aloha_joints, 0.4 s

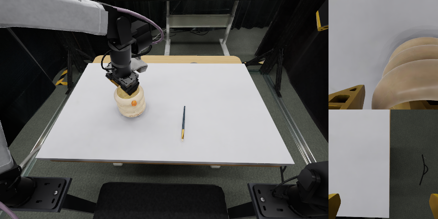R joints -12 77 98 -83 -6 -11, 279 -390 323, 48 1 -88, 2 -100 -1, 94. L joints -38 118 94 -66 -14 -3, 336 140 82, 16 20 -97, -55 -80 -26, 43. Camera -58 -26 463, 61 3 -79, 3 -100 -1
[-0.672, 2.065, 1.639, -1.145, -0.253, -0.061, 0.46, -0.208, 1.344, 1.718, -1.454, -0.107, -0.197, 1.00]

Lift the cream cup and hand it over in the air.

[-0.652, 2.076, 1.602, -1.131, -0.250, -0.038, 0.45, -0.208, 1.344, 1.718, -1.454, -0.107, -0.197, 1.00]
